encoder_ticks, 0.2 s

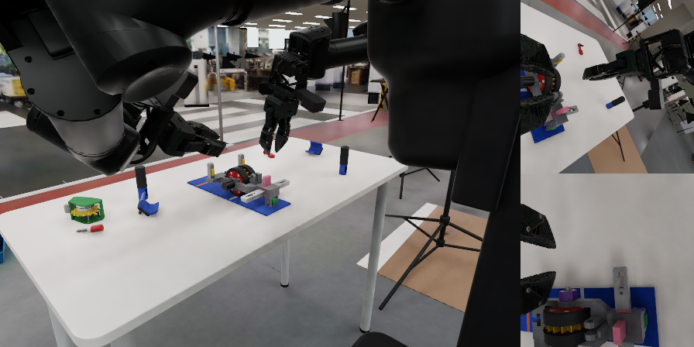R joints -76 -41 90 -111 37 -13 79, 432 -92 121, 27 -3 -96, 6 100 -2, 31. L joints -21 77 -48 -100 28 -39 -39, 363 164 207, 15 -93 -33, -88 2 -47, 23. Camera -232 644 403, 65 -68 -34, -72 -70 0
1187,1583,3070,790,2473,1896,2951,31,1813,2923,1503,909,2370,1604,1600,23

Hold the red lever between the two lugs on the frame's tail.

1190,1550,3077,787,2507,1893,2934,31,1813,2923,1503,909,2370,1604,1600,25
